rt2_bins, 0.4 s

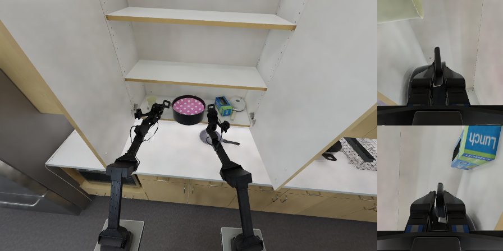R 737 -174 447, 97 -23 3, -1 -19 -98, 13. L 748 182 450, 95 -32 1, -8 -20 98, 13. Camera -75 -11 1087, 71 1 -71, 4 -100 3

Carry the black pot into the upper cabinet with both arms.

0 128 128 129 128 128 128 255 128 128 128 128 128 128 255
